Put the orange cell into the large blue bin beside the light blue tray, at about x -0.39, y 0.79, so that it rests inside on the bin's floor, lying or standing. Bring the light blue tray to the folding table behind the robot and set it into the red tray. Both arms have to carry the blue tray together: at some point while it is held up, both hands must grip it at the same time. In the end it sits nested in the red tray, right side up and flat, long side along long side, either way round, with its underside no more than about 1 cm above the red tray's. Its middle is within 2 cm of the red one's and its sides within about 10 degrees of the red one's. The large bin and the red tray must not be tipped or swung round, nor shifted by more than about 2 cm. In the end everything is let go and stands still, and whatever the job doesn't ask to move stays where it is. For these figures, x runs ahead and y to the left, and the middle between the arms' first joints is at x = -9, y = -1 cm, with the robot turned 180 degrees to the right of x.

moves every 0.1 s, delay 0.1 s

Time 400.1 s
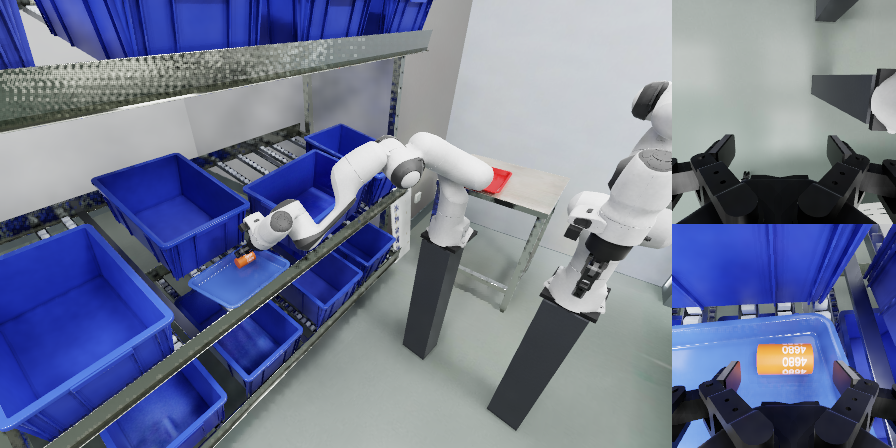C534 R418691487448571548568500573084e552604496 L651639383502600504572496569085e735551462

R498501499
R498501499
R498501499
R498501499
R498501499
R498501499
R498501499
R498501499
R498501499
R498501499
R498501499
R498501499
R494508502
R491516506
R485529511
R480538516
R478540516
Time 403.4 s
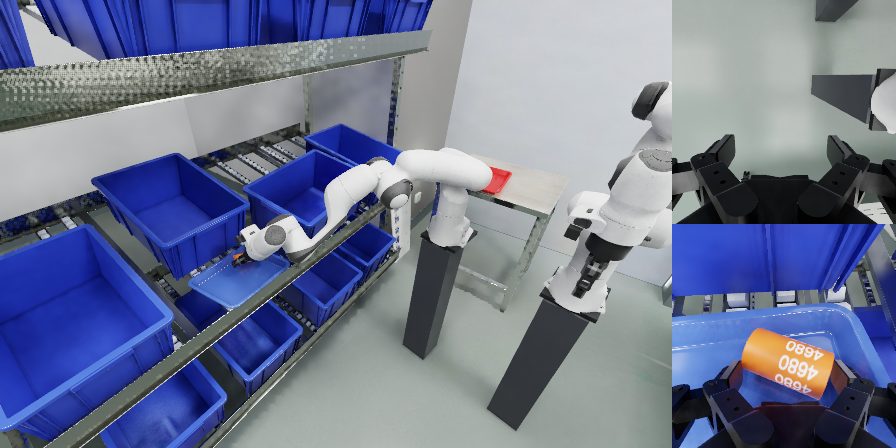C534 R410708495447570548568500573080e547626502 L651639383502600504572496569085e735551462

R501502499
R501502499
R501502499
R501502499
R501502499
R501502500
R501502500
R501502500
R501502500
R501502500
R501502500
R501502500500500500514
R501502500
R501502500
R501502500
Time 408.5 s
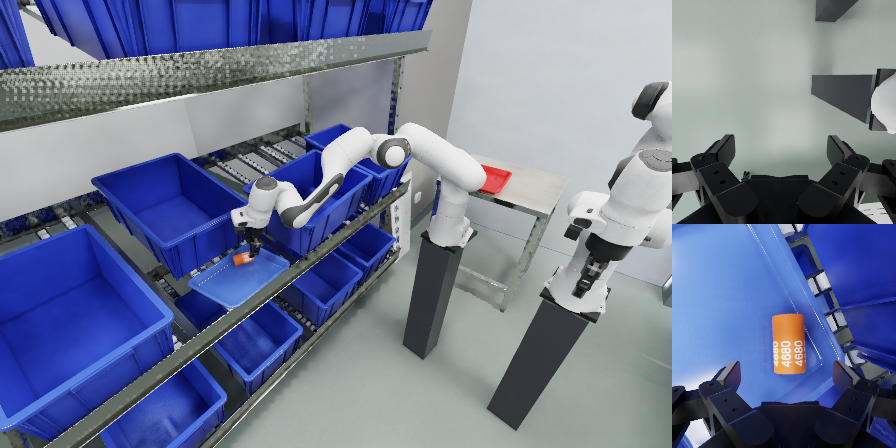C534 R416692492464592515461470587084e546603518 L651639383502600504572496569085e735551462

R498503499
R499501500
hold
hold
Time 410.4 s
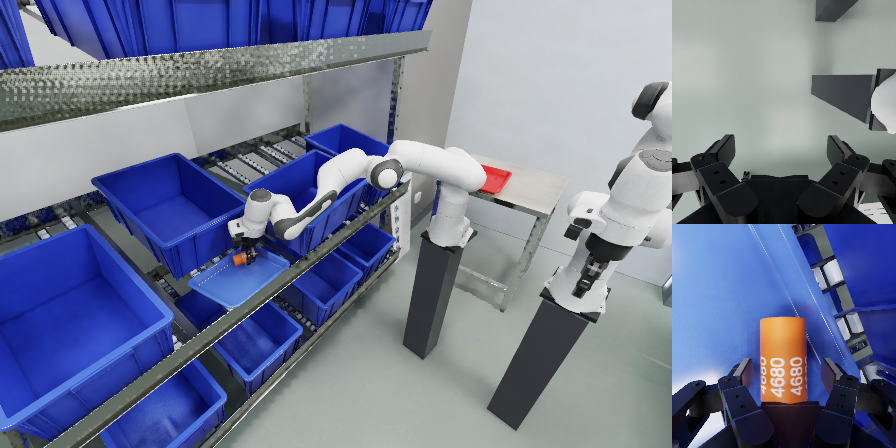C534 R409708497465593514459471587063e543624517 L651639383502600504572496569085e735551462

R497498494
R498497494501499501460
R499498495501499501460
R499499495501499500460
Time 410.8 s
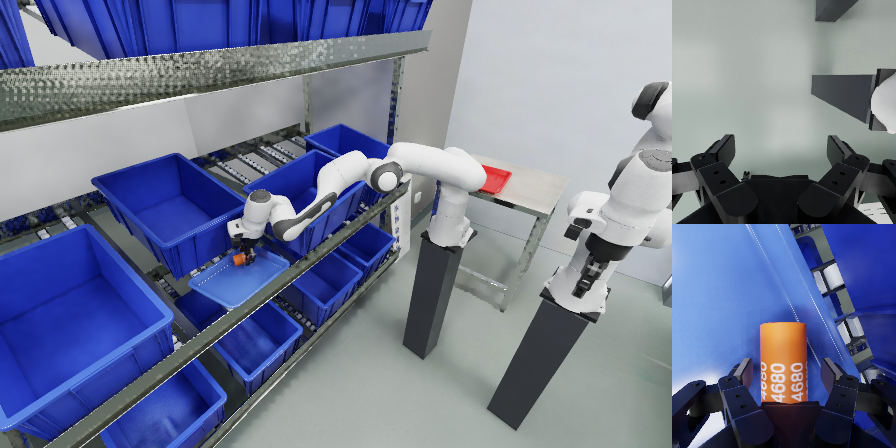C534 R408707496464592514459471586044e543626517 L651639383502600504572496569085e735551462

R500501498501500500460
R499501500500500500460
R499501501500500501460
R499501502500500500460
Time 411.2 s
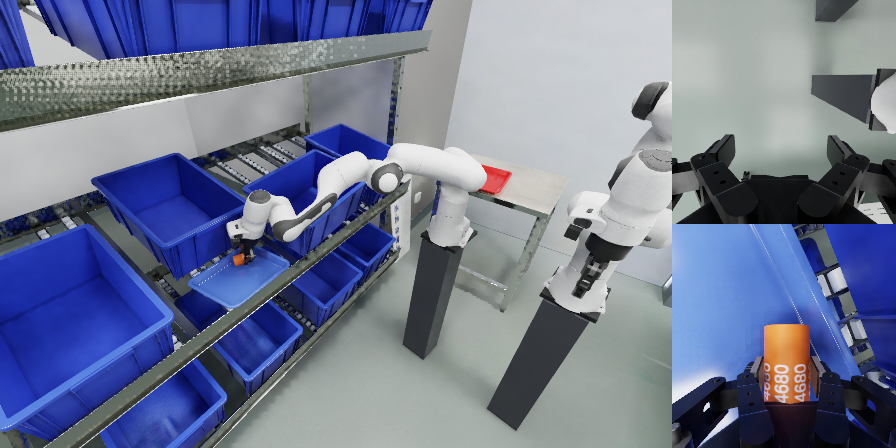C534 R408707495465592514459471586041e543627516 L651639383502600504572496569085e735551462

R500501502
hold
hold
hold
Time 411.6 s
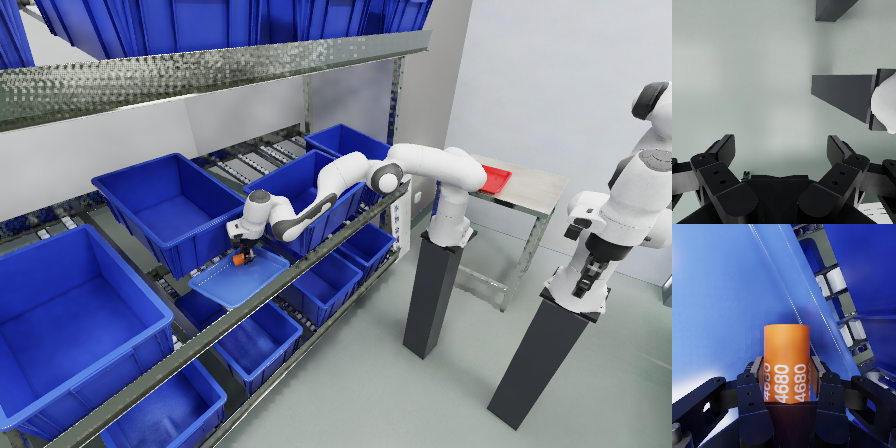C534 R408707495464592514459471586041e543625516 L651639383502600504572496569085e735551462

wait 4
R503492497
R505483495
R511464489500501500490
R516445484500502500490
R524422480499504500490
R531408479499505499490
R543403486499508498490
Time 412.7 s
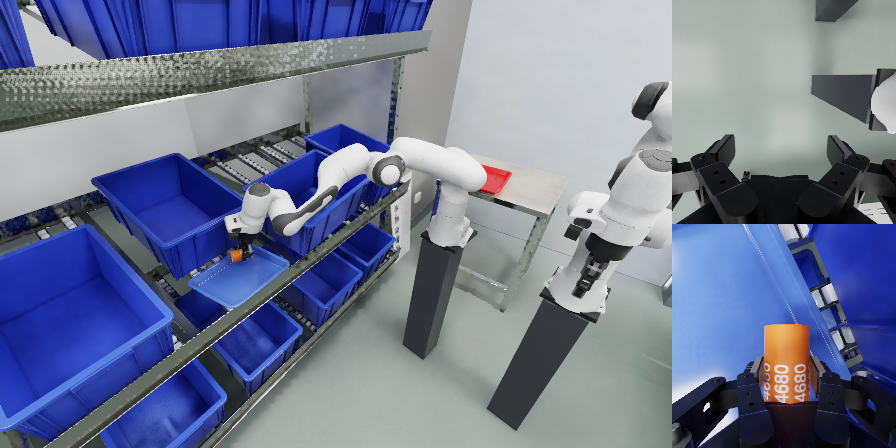C534 R409692490462592513460471587041e545613516 L651639383502600504572496569085e735551462

R554404493498511497490
R565412506497515496490
R573419515496517495490
R580427529496520495490
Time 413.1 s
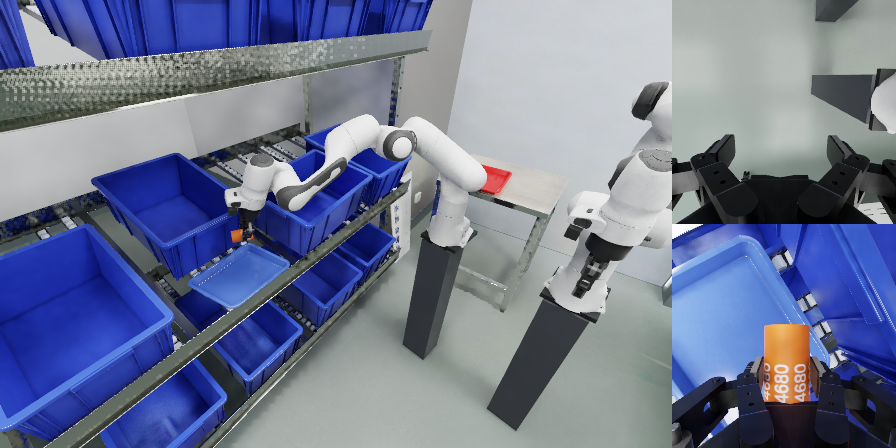C534 R419665487465593513470475592041e553589517 L651639383502600504572496569085e735551462

R583433539495522496490
R583443552494524496490
R582451562494525496490
R574466575494526496490
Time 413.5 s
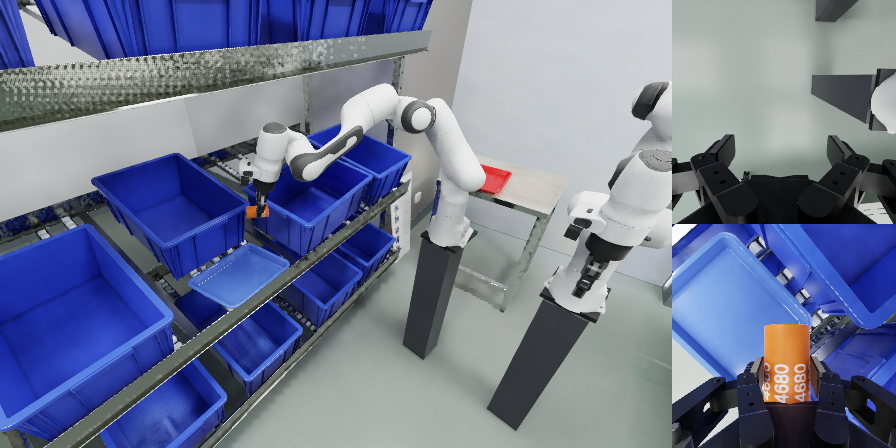C534 R436646499471595513491483598041e566568523 L651639383502600504572496569085e735551462

R567478582494526497490
R557491587494525497490
R550500587494525498490
R543510584494524499490
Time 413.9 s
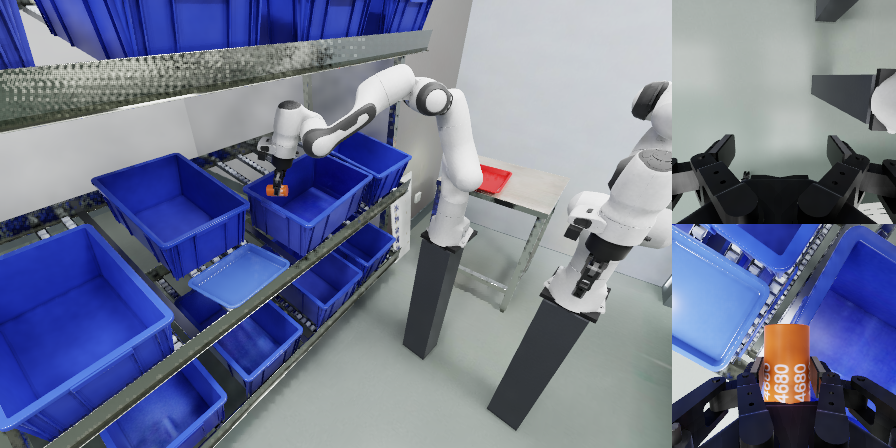C534 R450641525478597513515490598041e578557529 L651639383502600504572496569085e735551462

R538516580494524499490
R532533570494522500490
R528546561494521500490
R521564542495517500490
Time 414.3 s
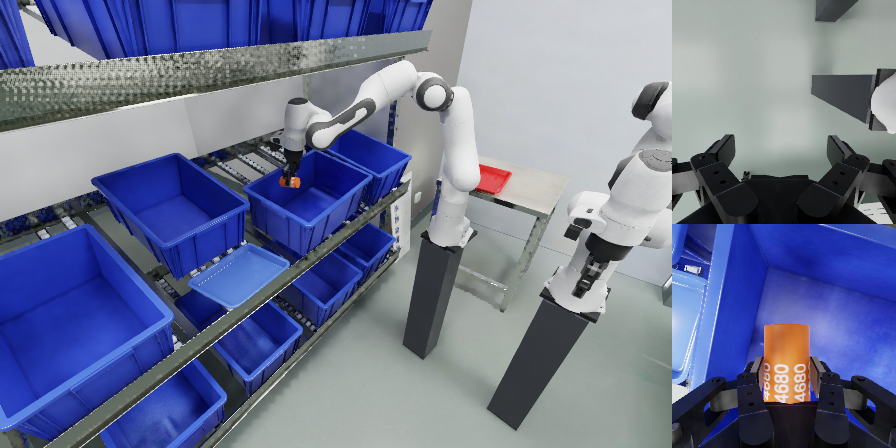C534 R457649551483598511537496593041e581556535 L651639383502600504572496569085e735551462

R513578526496514500490
R505588511497510500490
R499593502498508500490
R497590499498507500490
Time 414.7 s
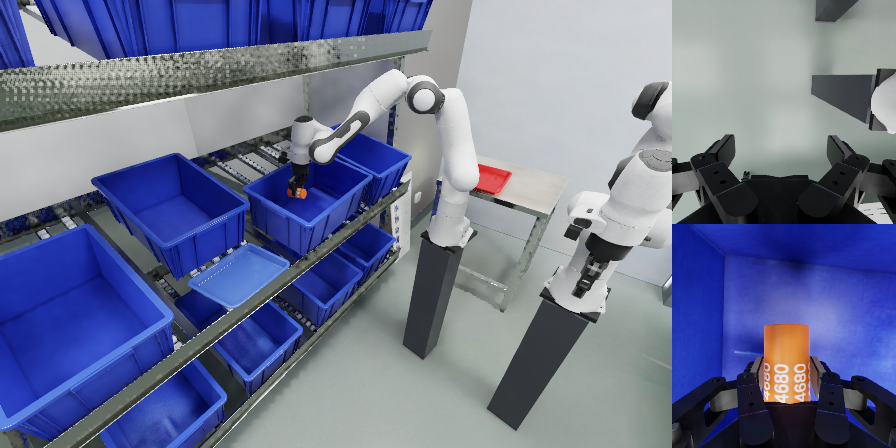C534 R460674560485598510548499588041e574561539 L651639383502600504572496569085e735551462

R496585499499506501490
R496568499500504501490
R496554498
R495537496
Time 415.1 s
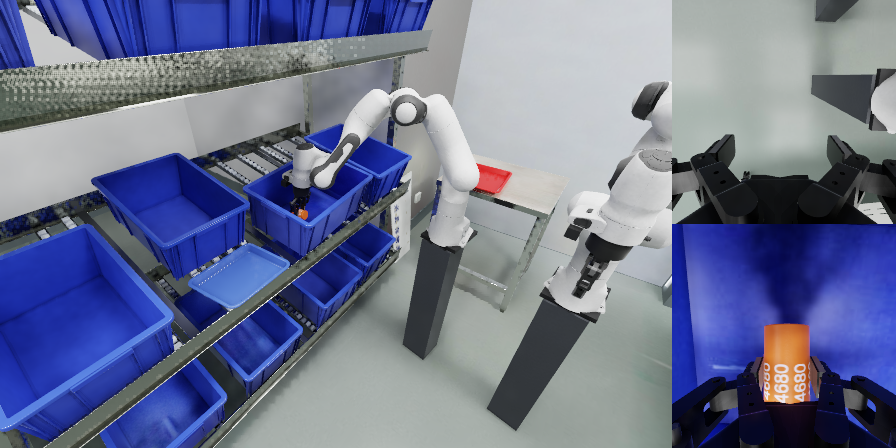C534 R461699561486599508552500586041e564571541 L651639383502600504572496569085e735551462

R495527495
R496514495
R496505495
R497501496
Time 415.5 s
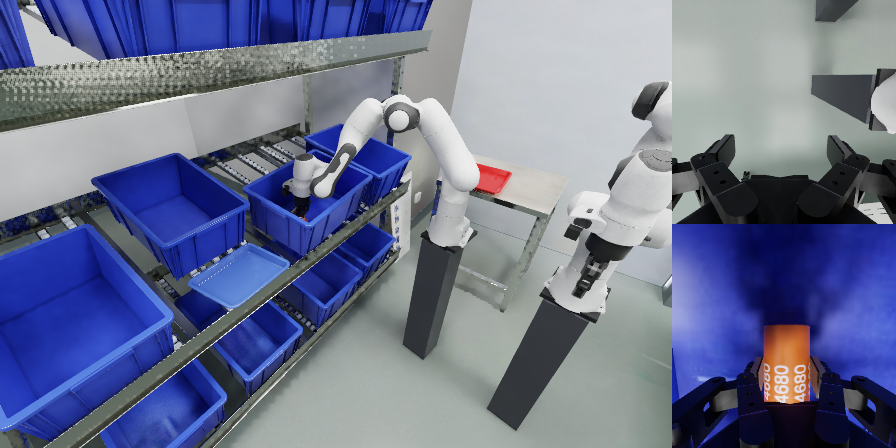C534 R460706560486599509552500585041e560575541 L651639383502600504572496569085e735551462

R498501496
R499501496501501501522
R499501496501501501522
R499501496501500501522
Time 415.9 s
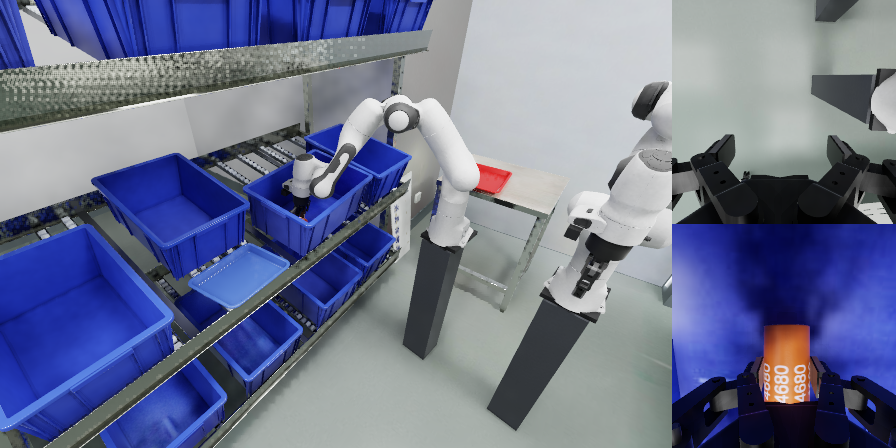C534 R459706560485599509553501585046e560576541 L651639383502600504572496569085e735551462

R500501497501499500517
hold
hold
hold
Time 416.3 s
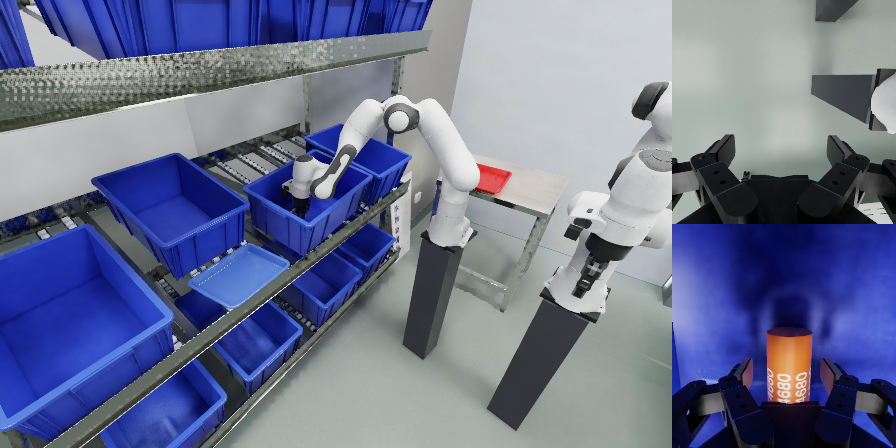C534 R459706559485598510552500585063e560576541 L651639383502600504572496569085e735551462

hold
hold
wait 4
R501499501
hold
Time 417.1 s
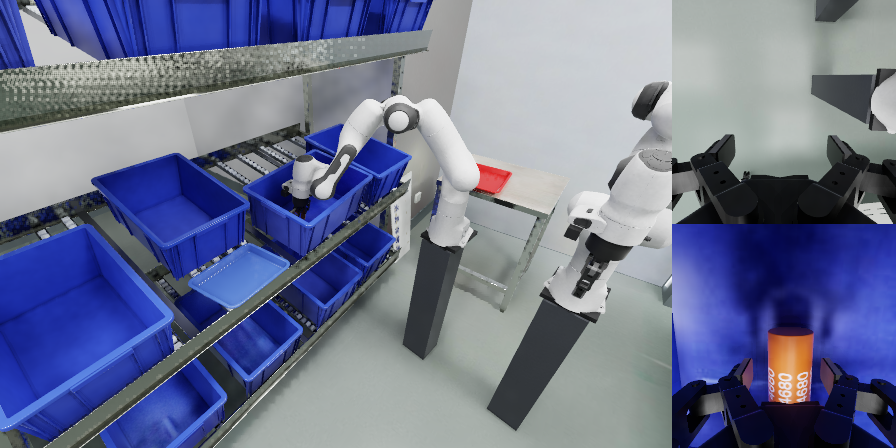C534 R459706559485598509552500585063e560576541 L651639383502600504572496569085e735551462

hold
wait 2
R501490500
R501481500
R501461500
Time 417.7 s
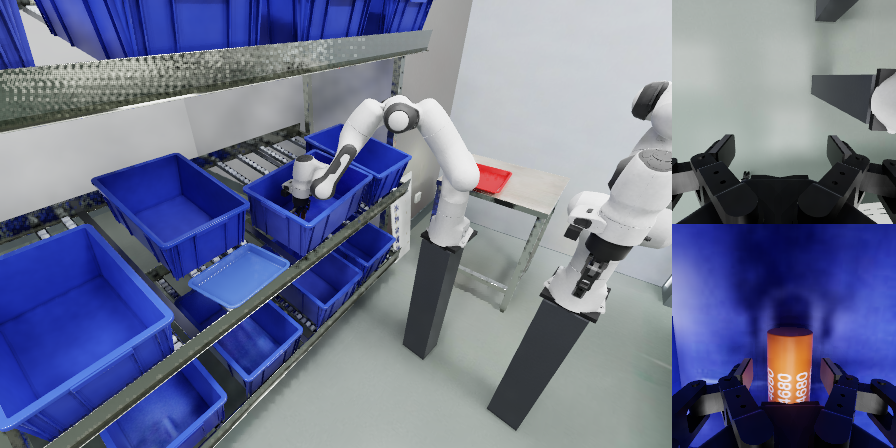C534 R458705559484598509552500585063e561574541 L651639383502600504572496569085e735551462

R502443500
R504423500500500500493
R506410500500500500493
R508404498500500499487
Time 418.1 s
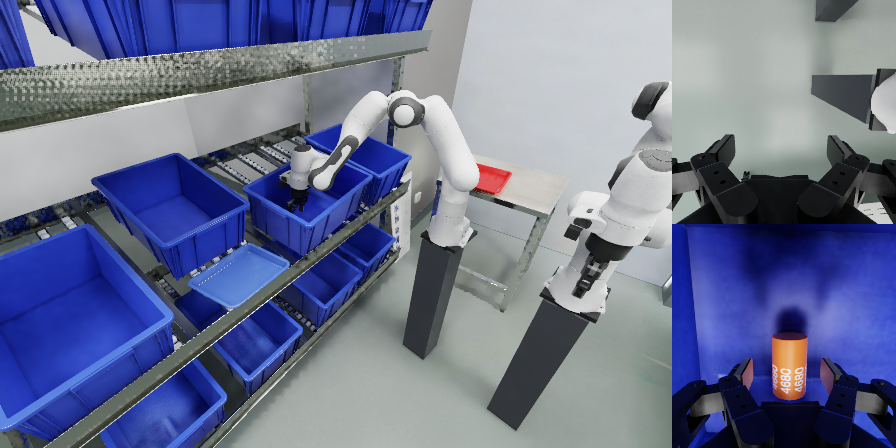C534 R457689560484598510553500585056e566568540 L651639383502600504572496569085e735551462

R510404497499499499494
R506409486498499498489
R501414476497499498495
R491433454495500497494
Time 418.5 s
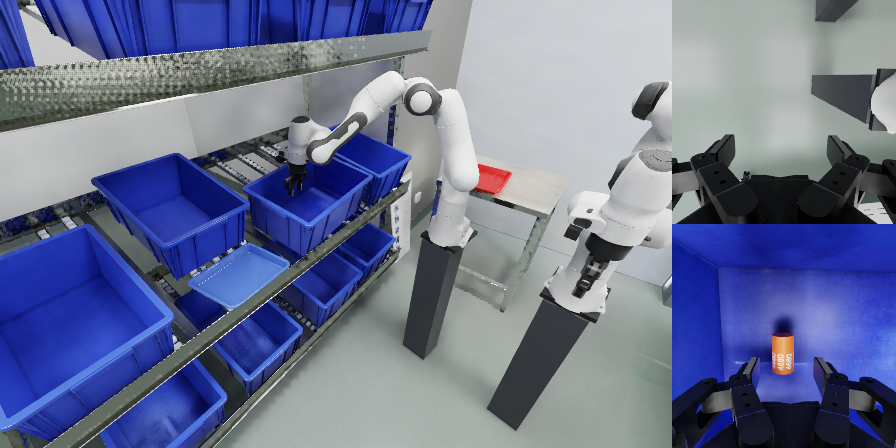C534 R458660560485598513553497584045e576559538 L651639383502600504572496569085e735551462

R482450435493501496500
R475474418492502495500
R470491409492503494500
R465504407492503494500
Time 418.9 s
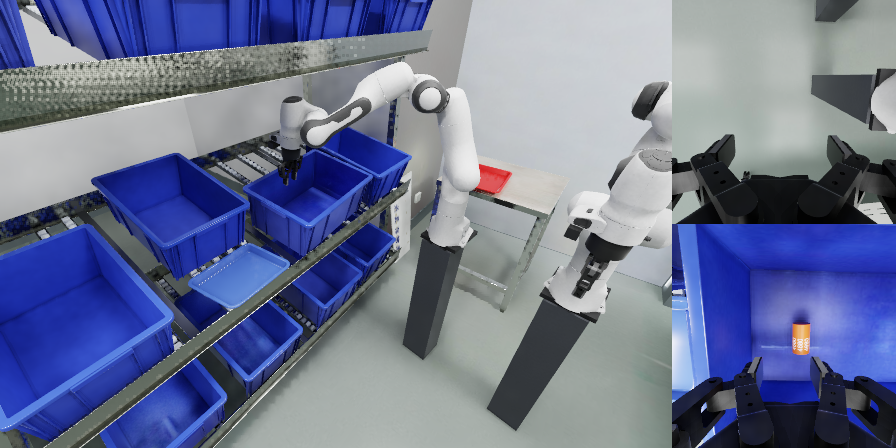C534 R453645541488599511554497584044e576559533 L651639383502600504572496569085e735551462

R461510408492503494500
R459511409492503493500
R459509409492503493500
R460515412492503494500
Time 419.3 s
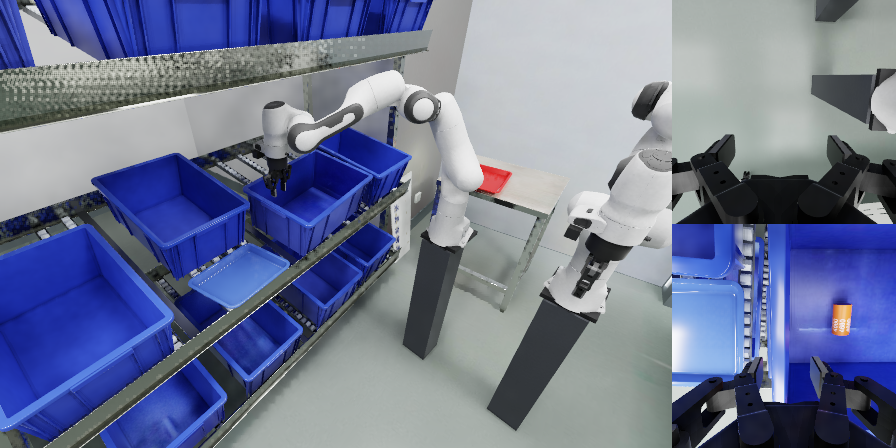C534 R443646514495600508557497582044e564570526 L651639383502600504572496569085e735551462

R462522414492503494500
R470542433492502496500
R478558449493501497500
R487567469494500498500
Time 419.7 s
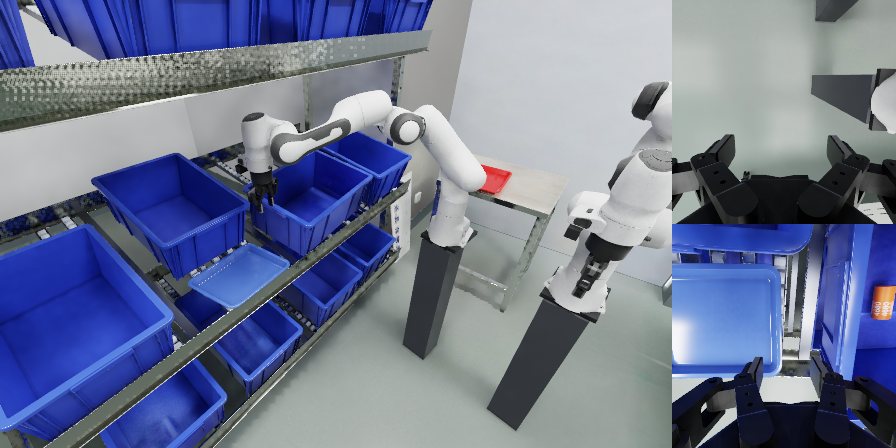C534 R436655498498600505559497581044e555583520 L651639383502600504572496569085e735551462

R493566480494500498500
R496552484495500500500
R498539486495500500500
R500521486495500501500
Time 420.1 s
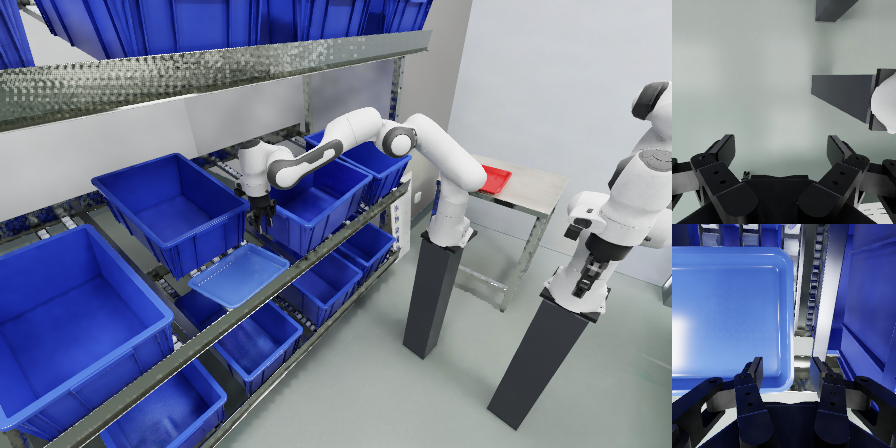C534 R434674496500600504559496580044e550591519 L651639383502600504572496569085e735551462

R501508487496500500500
R502501487496500500500
R502499487496500500500
R502499487496500500500
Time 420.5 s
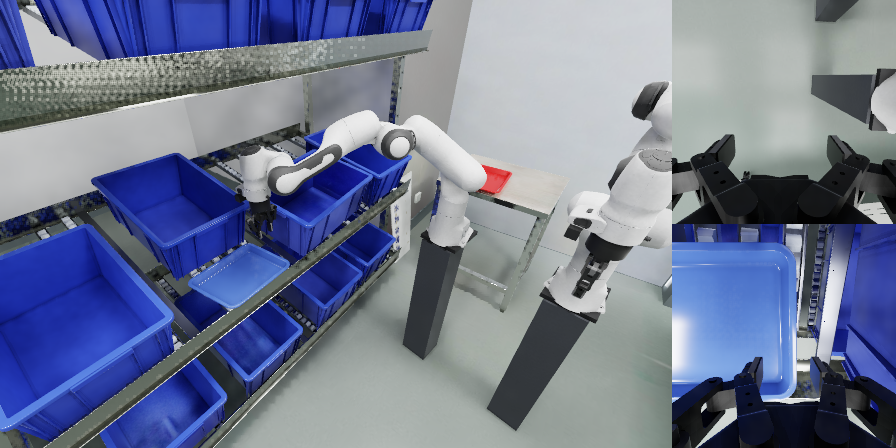C534 R434676496500600504559497580044e549593519 L651639383502600504572496569085e735551462

R502499487496500500500
R501499489497499500500
R501499492
R501499495
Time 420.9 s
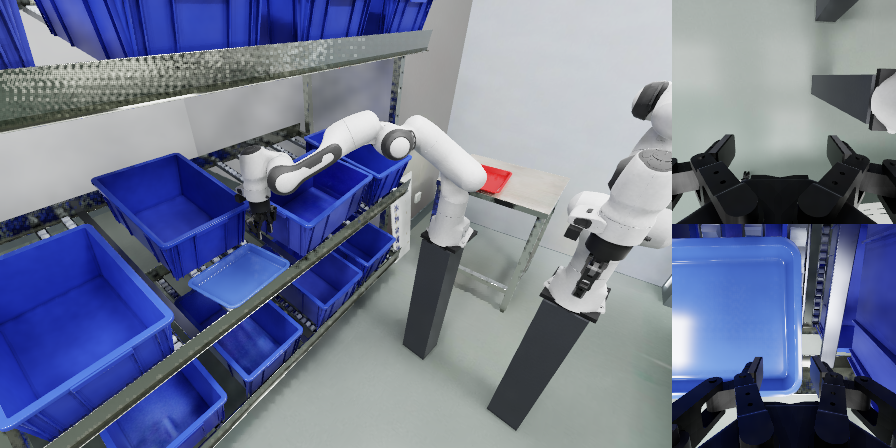C534 R435676493500600501560499580044e549593518 L651639383502600504572496569085e735551462

R501499498
hold
hold
R501499501
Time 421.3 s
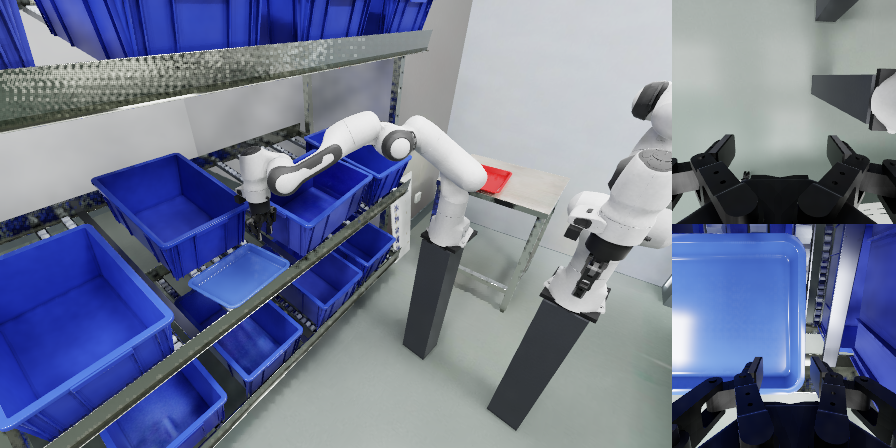C534 R434676493500600501559499581044e550593518 L651639383502600504572496569085e735551462

hold
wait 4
R502507502
R502514503
R502527507
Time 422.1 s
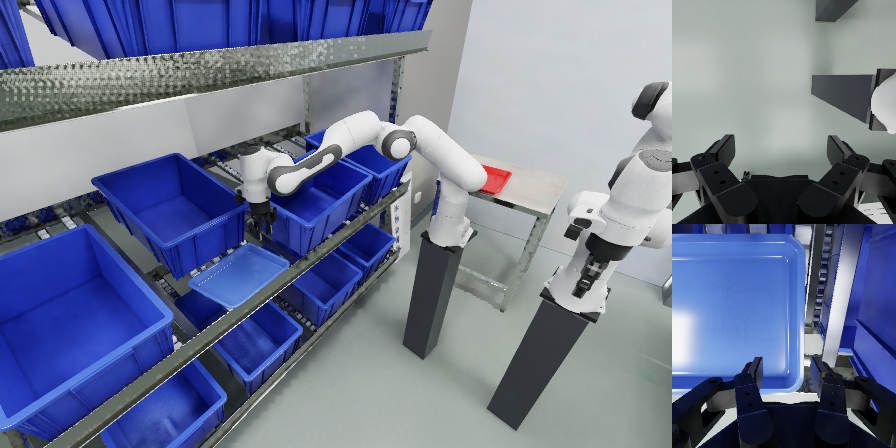C534 R435677493500600501559499581044e550593518 L651639383502600504572496569085e735551462

R502538510
R502546513
R501552513
R499552512499501501495
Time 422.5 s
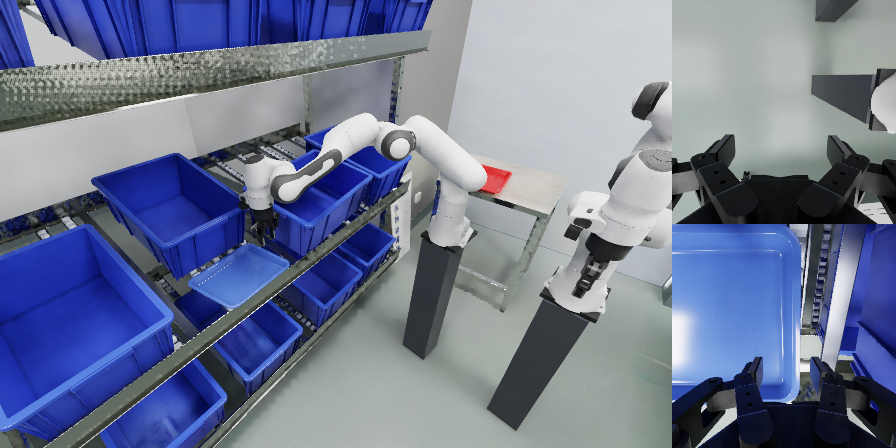C534 R437688496500600502559498581044e549594518 L651639383502600504572496569085e735551462

R497551509499500501495
R496544506499500501495
R495538503
R494532501
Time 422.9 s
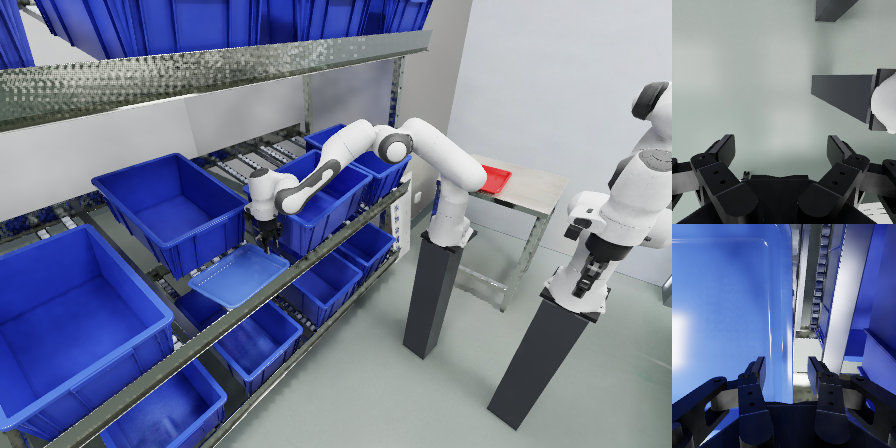C534 R438701499501600502559498580039e548597519 L651639383502600504572496569085e735551462

R494529500
R493521499
R493515499
R493509499
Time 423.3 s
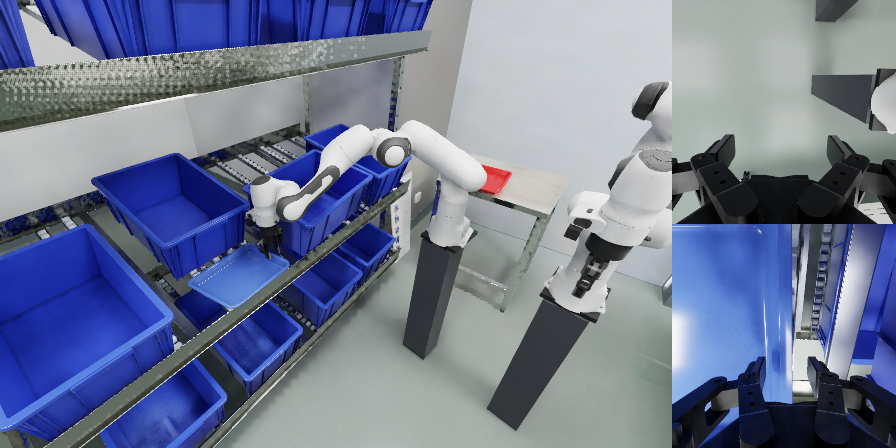C534 R438706499501600501559499580039e547600519 L651639383502600504572496569085e735551462

R492506499
R492506499
R492506500
R493506500
R493506500
R494504499499500500460
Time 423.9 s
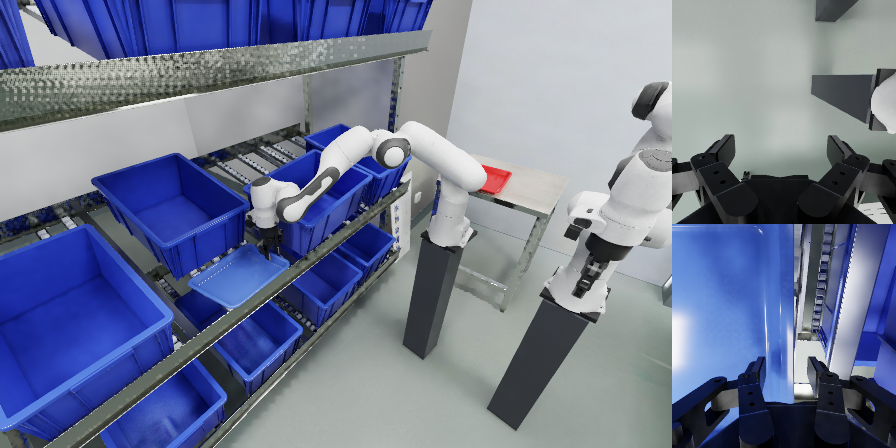C534 R437707499500600501559499581039e546601519 L651639383502600504572496569085e735551462

R496502499499500500460
R498500499499500500461
R501499498500500500476
R503500499500500499480
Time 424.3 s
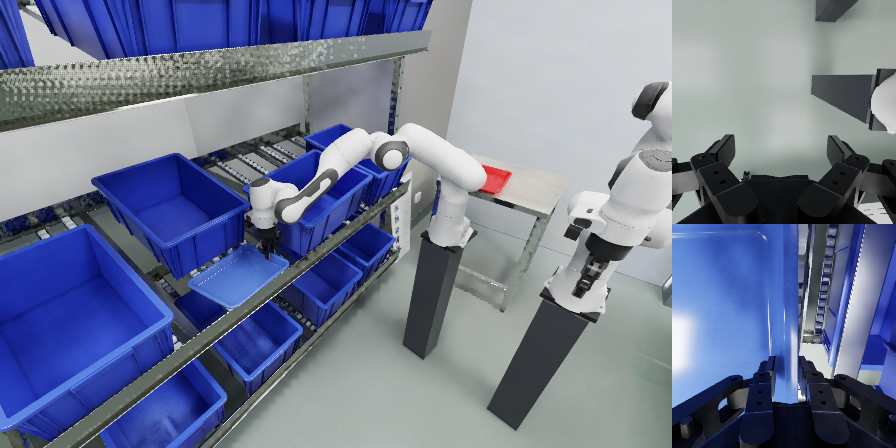C534 R436708499499600501559500581020e546603519 L651639383502600504572496569085e735551462

R504501499500500499480
R504501499500500499480
R504501499
R504501499
R504501499
R504501500
R503501500
R503501501
R503501501
R503501501
R503501501
R503501501
R503501501
R503500501
R503500501
R503500501
R502492498 L495499502500501501500
R500482496501501499490 L489498503500503502500
R501467489501503500490 L478497507499505504495
